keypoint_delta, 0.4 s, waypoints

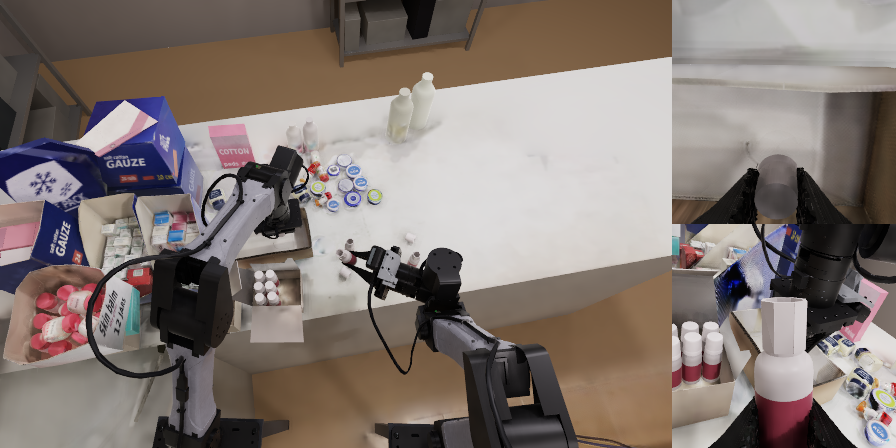R 26 722 277, -91 12 40, 36 -27 89, 21. L -133 816 388, -5 99 11, 98 3 18, 21. Camera 878, 0 90 44, 100 0 0

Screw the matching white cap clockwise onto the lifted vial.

R500500500503498507497502492 L514366450512491532542503512
